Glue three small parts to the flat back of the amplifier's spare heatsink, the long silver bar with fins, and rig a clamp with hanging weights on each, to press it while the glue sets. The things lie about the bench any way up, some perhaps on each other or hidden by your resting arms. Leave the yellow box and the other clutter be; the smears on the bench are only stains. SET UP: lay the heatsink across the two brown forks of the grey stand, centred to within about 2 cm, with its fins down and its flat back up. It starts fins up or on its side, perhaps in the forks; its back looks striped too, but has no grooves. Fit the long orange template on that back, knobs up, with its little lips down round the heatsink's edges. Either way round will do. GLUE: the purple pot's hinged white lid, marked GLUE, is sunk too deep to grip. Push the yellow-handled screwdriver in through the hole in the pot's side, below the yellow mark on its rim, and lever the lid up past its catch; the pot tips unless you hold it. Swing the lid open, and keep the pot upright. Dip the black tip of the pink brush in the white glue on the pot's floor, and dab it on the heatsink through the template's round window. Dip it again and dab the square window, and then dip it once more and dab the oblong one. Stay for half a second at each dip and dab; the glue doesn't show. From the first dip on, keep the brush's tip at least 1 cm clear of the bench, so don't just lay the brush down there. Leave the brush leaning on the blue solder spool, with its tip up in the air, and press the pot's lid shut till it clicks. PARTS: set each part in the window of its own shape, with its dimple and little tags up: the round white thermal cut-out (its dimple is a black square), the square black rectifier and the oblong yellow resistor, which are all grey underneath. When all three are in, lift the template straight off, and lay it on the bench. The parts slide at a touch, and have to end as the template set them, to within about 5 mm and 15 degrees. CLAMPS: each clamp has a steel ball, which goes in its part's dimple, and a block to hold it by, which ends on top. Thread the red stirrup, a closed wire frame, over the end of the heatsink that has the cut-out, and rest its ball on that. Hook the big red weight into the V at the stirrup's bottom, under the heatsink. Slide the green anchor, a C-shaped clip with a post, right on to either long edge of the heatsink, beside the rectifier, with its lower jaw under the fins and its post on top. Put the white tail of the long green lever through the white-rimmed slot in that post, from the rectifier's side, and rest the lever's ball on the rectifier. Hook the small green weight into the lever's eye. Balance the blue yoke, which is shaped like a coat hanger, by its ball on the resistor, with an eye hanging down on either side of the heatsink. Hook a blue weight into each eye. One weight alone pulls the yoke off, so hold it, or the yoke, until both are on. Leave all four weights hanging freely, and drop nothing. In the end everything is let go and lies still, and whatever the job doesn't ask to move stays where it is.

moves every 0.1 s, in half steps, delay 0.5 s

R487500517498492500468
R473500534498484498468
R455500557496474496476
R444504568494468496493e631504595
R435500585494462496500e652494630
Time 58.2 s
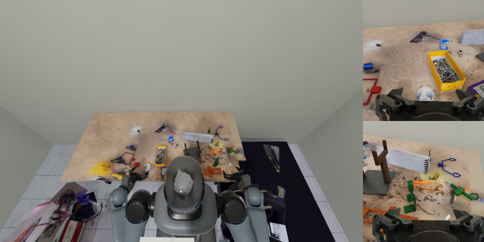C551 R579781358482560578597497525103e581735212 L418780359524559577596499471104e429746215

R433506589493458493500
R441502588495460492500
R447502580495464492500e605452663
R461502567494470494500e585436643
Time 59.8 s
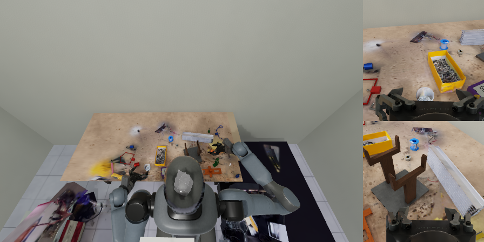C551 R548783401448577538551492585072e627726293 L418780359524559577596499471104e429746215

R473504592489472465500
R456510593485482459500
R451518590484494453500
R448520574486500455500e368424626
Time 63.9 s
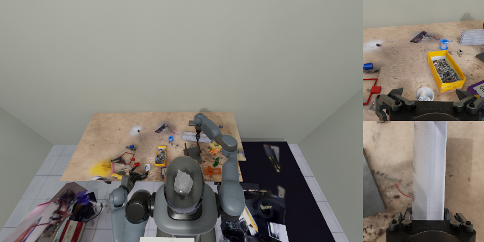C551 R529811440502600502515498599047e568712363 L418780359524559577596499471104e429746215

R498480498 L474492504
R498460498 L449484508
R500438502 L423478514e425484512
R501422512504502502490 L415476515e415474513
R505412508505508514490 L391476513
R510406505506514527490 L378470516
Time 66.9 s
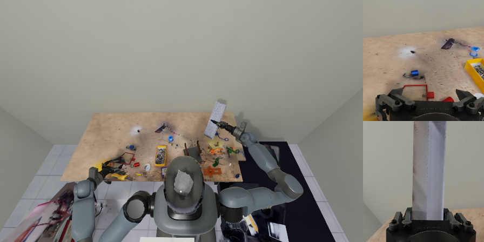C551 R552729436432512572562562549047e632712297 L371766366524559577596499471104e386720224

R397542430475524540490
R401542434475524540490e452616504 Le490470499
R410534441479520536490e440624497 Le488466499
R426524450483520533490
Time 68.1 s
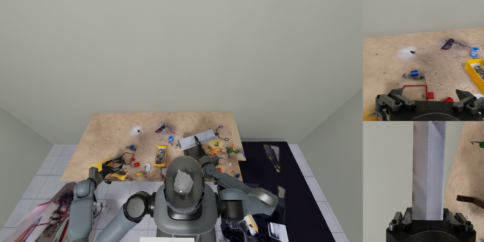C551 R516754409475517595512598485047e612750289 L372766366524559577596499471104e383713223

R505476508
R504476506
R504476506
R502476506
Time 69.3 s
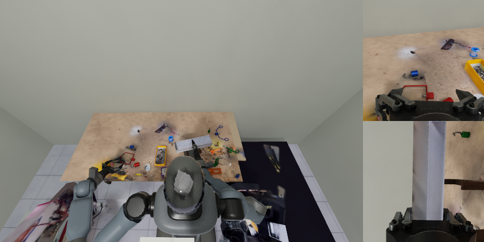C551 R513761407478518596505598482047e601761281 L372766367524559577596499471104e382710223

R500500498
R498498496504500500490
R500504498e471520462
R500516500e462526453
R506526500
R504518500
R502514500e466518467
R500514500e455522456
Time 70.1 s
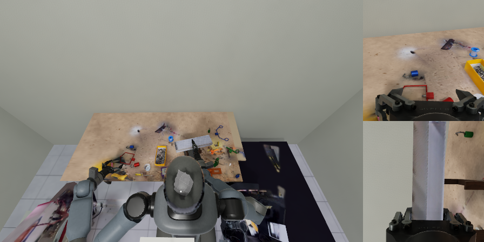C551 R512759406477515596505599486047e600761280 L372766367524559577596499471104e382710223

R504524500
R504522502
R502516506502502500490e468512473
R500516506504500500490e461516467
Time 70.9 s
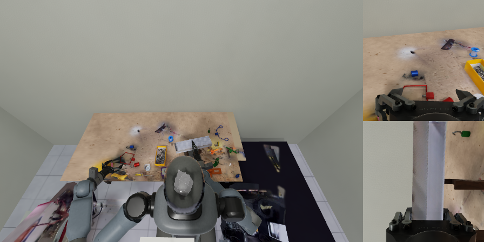C551 R512763407478514596505599486047e590767268 L372766367524559577596499471104e382710223

R500528496504500500490e478504474
R502532496504500500490
R500532498
R502532498500500502490
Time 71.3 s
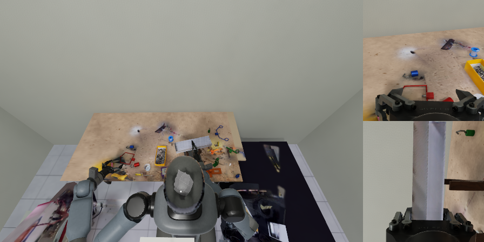C551 R512764407478507597503600494047e584768263 L372766367524559577596499471104e382710223

R498522498
R500520498
R500520498
R498518500
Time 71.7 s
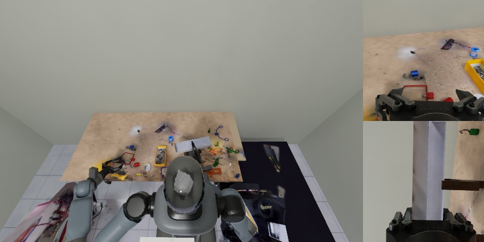C551 R512767407478502598502600498047e582769260 L372766367524559577596499471104e382710223

R498514500
R498510500
R498504498
R498504498500500500519
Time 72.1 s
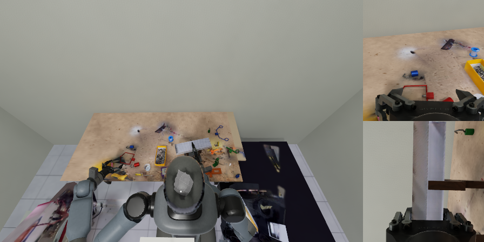C551 R512770407478501598501600499047e581769259 L372766367524559577596499471104e382710223

R498504500500500500519
R498506500500500500518
R498512498498500500506
R500516498
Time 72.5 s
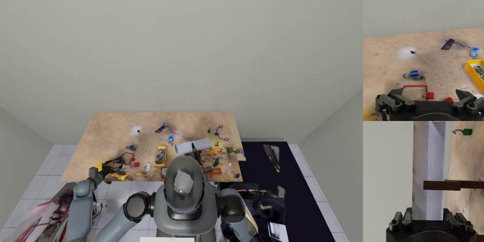C551 R512771407478501598502600499047e581769259 L372766367524559577596499471104e382710223

R500514498
R500510498
R500506498
R500504500
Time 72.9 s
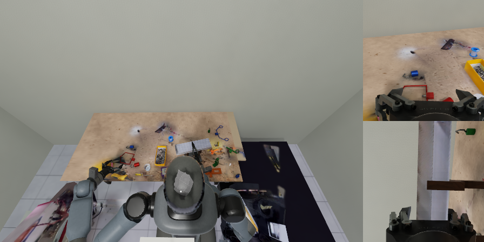C551 R512770407478499598501600501065e581769259 L372766367524559577596499471104e382710223

hold
hold
hold
hold
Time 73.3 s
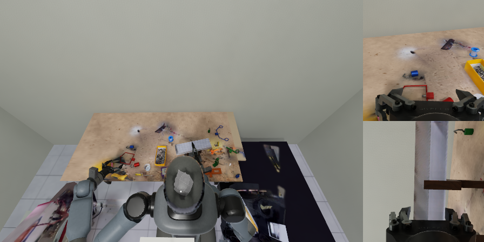C551 R512771407478500598501600500065e581769259 L372766367524559577596499471104e382710223

R506500476
R510502453
R511500439
R511498439
R511498443502496498500e515470443
R510500447502494496500e516468447
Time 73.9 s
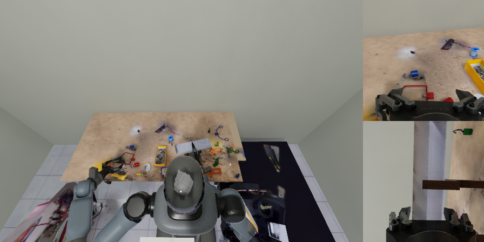C551 R513772405478501598502600500065e582768257 L372766367524559577596499471104e382710223

R511500461505488490500
R506502470507482485500
R506504478512472475500
R502510478515464469500
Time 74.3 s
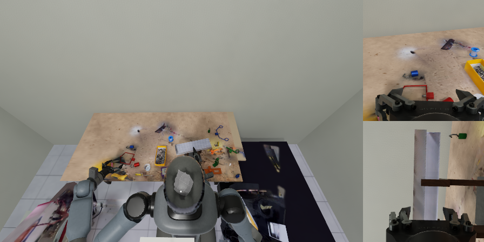C551 R515772393477500597502600500065e586763249 L372766367524559577596499471104e382710223

R505514482517462463500
R503514484517460463500
R505514484517460465500
R507514485517460463500e557454543
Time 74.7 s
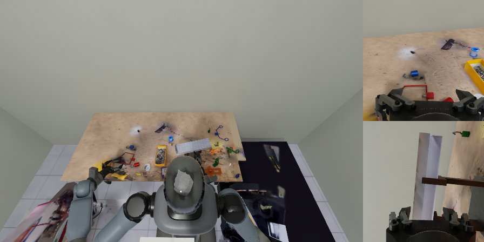C551 R515773386464499593512599506065e596755246 L372766367524559577596499471104e382710223

R505514482517460463500
R507512485517460465500
R505512484517460465500
R505514484517460465500
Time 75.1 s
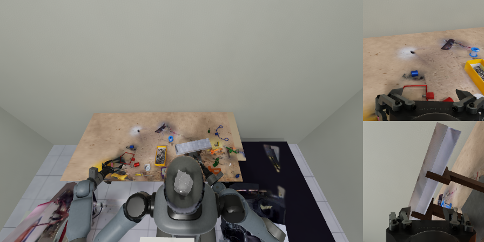C551 R515776382439501579532592524065e611745254 L372766367524559577596499471104e382710223

R503514482517460465500
R505514484517460463500
R507514483519460465500
R509514483521460468500
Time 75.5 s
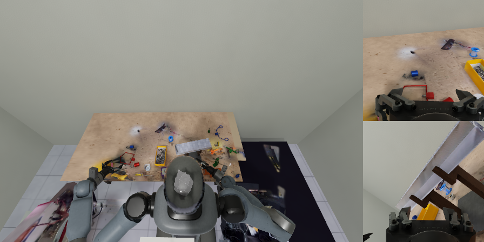C551 R515780377420511559544578545065e621737263 L372766367524559577596499471104e382710223

R513518483521460468468
R517518483523460468468
R523520484526462470476e502498530
R528524482528462472492e500498524
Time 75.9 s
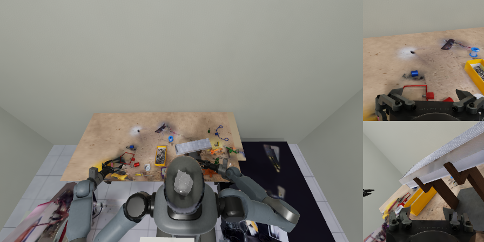C551 R515783372411527536545559567065e626731273 L372766367524559577596499471104e382710223

R529524484530462476500
R531524482532462476500
R535528483532464476500
R534526481530464478500
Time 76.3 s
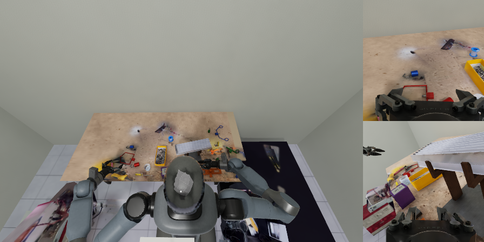C551 R519788367412544515533537587035e628728281 L372766367524559577596499471104e382710223

R525522484523470484500
R521516488517478487500
R513508493509488493500
R504500498
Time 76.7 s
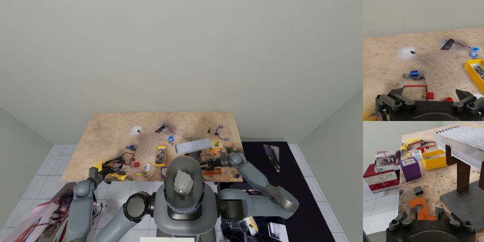C551 R526794363418558504512511599033e628727285 L372766367524559577596499471104e382710223

hold
hold
hold
hold
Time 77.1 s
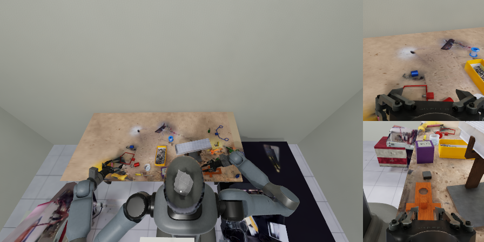C551 R530798360424565499496498600033e629725287 L372766367524559577596499471104e382710223

R480516496
R466528493
R470522494
R478518496
R478518498
R476518496
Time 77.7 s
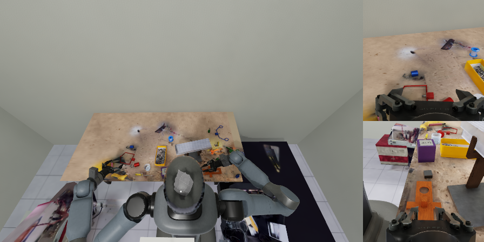C551 R529799360424565498496497600033e628726287 L372766367524559577596499471104e382710223

R486512499
R490512501
R490512501
R490510501
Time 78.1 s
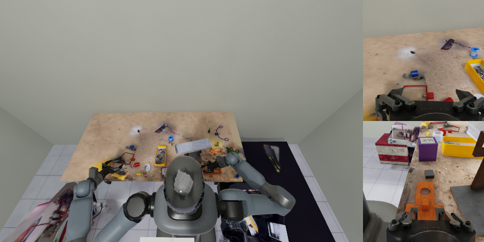C551 R523803359424565498495497600033e626730288 L372766367524559577596499471104e382710223

R492508501
R492508501
R494506502
R496504502
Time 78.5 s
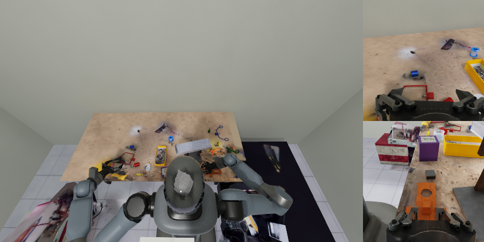C551 R521806359424565498495498600033e625733289 L372766367524559577596499471104e382710223

R496506504
R498504502498500500466
R500502502498500500466
R502500502500502500477
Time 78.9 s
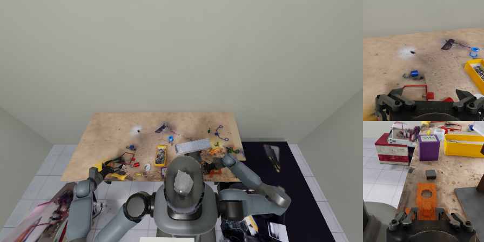C551 R519807358424565498495498600033e624734289 L372766367524559577596499471104e382710223

R500500502500502500485
R502500500500500500485
R502500500500500500485
hold
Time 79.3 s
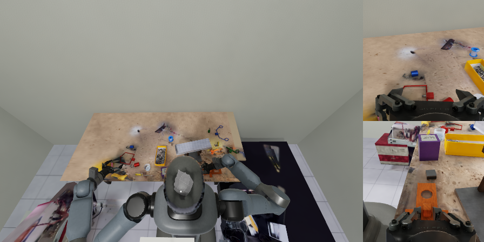C551 R518808359424565497495498600016e624735290 L372766367524559577596499471104e382710223

hold
hold
hold
R500478500
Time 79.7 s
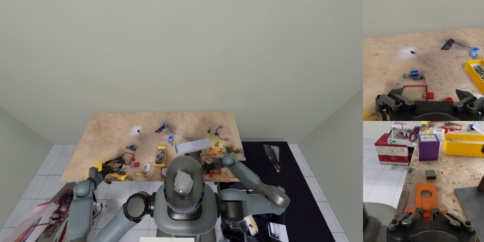C551 R518808359424565498495498600016e624735290 L372766367524559577596499471104e382710223

R500454500
R492418497502502502490
R486396495
R483378493502502504490
R479368490504504506490
R478372494504504506490e513472487
R476380496504502506490e506484494
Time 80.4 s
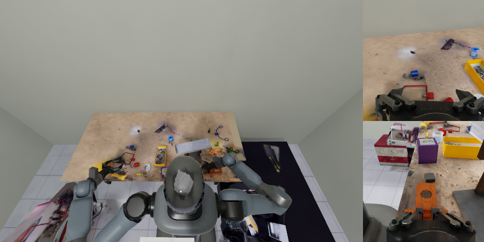C551 R518800359424565499497499600016e626731289 L372766367524559577596499471104e382710223

R473398514506498504490
R471412532510494501490
R465430555510492499490
R464448571510488497490
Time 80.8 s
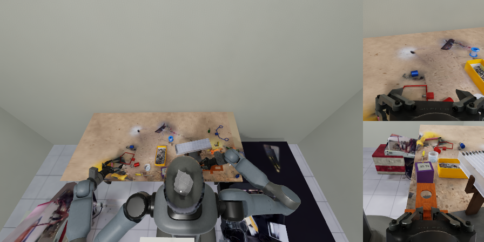C551 R516775358422562502501498600016e629724288 L372766367524559577596499471104e382710223

R458464593504484496490
R457474607498484496490
R459488609494484496490e435484639
R466498604492486495490e440464624
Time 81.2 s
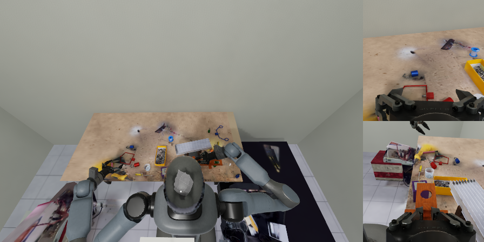C551 R510758364421562503499494600016e626726297 L372766367524559577596499471104e382710223

R478514580492490495490
R483522561494492496490
R494534530496496498490e486478529
R497538512e506480506
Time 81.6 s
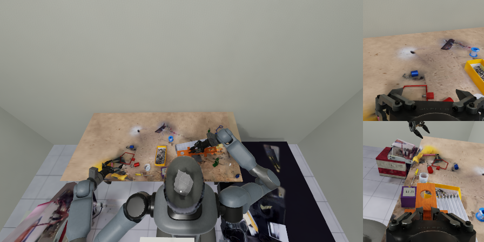C551 R501753382423564493486494599016e615731320 L372766367524559577596499471104e382710223

R506528502
R500508500
hold
hold
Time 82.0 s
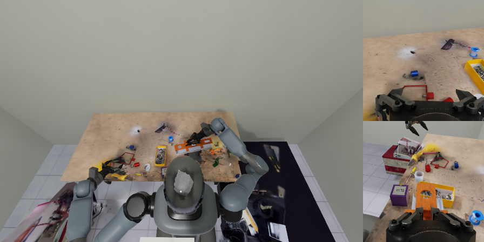C551 R497756394425565486480498598016e607727335 L372766367524559577596499471104e382710223

hold
R500504498
R500510498
R498514498502502500490
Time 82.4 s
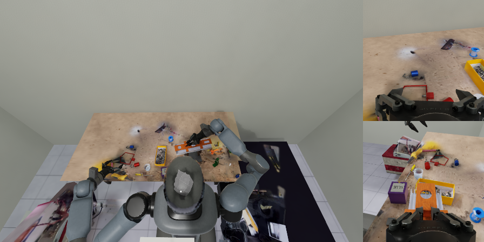C551 R498760394425565486480498598016e607725335 L372766367524559577596499471104e382710223

R500510498e512480499
R500508496e512474501
R502510500
R500514498
R500510500
R500506498
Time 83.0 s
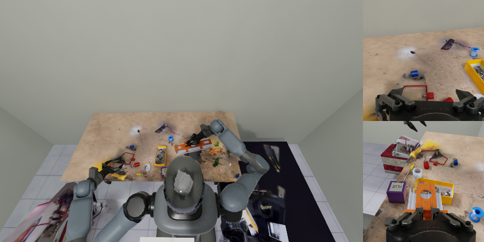C551 R497762394425565487481498598016e608725335 L372766367524559577596499471104e382710223

R500502500e504488504
R500502498500498500515e504488504
R500502498500498500515
R500502500500500500514
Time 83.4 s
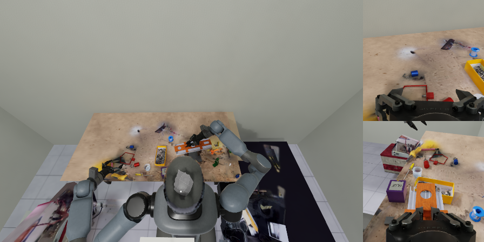C551 R498763394425565487481497598016e609722335 L372766367524559577596499471104e382710223

R500502498500500500505
hold
hold
hold
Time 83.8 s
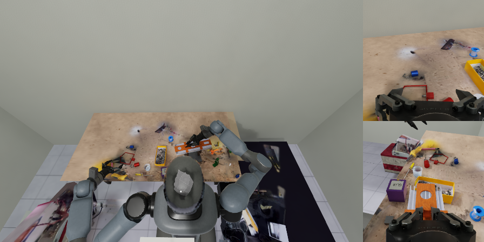C551 R498763394425565487480497598025e610722335 L372766367524559577596499471104e382710223

hold
hold
hold
hold
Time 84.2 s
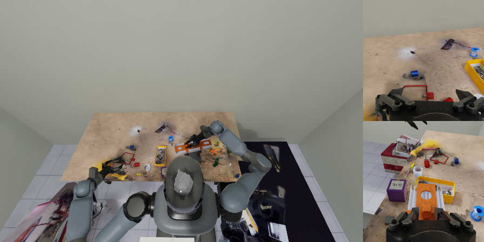C551 R498764394425565487480497598030e610722335 L372766367524559577596499471104e382710223

hold
R510490503 L526500504502504498460
R520482506 L552500508504510494460
R535474509 L581500512507516491460
R543468509498502498500 L595500514507518491460
R563468511496506494500e529456486 L613500515509522489470
R577468510497508490500e536448481 L623498518511524487482
R608474511495514484500 L633498519511524485494
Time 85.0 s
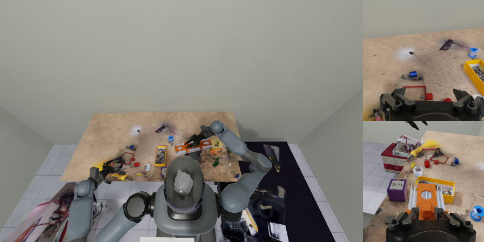C551 R499762394425565487480497598030e611720335 L376766367527558577595498468076e382711223

R620476510491518481500 L637498519511526485500
R632478508490520477500 L641498519511528485500
R634478509490520477500 L641498519511526485500
R636474509493520483500e536446455 L643498519511526487500e471532558
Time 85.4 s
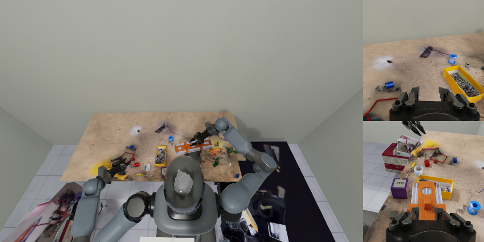C551 R511756396427568488483499599030e616714332 L397766370542550575589493455036e381713226

R636474509497520488500e534448449 L645496518511528487500e468534570
R640472505504520500500 L643490513510528495500
R638470501509520511500 L642490507508528501500
R635474497513520519500 L636484501507528509500
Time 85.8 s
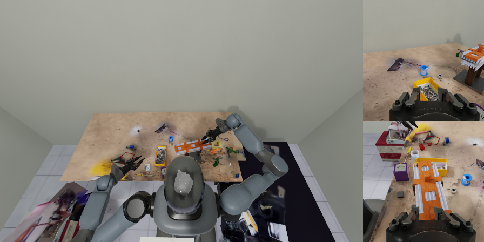C551 R537752397437577492496508600030e623704324 L424765374560539570578489439035e376716234

R623474496516518525500 L625482496507524515500
R598482498514514521500 L605480490505520516500e476496580
R580488498511512515500 L589480487503518516500e484502571
R538494499505506508500 L571482490503516516500
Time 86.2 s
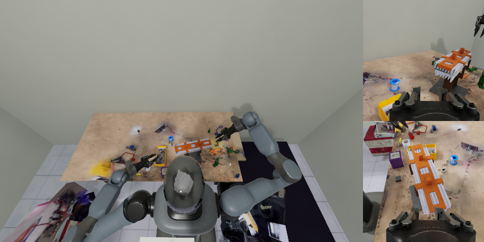C551 R564746398437578502510505599030e630697312 L453765377574532559565490424035e369720249

R518500499 L561482489505514516500
L555484488504512520500
L557484487502514524500
L547484488502516526500
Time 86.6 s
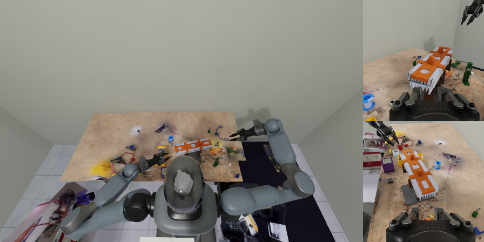C551 R583741397427566516518497598030e634696299 L474762376578540549554499416035e363719266

L535488487500516526500
L517492489500514524500e499488568
Re500488502 L509496489500512520500e478428572
Re500486502 L489504493498508520500
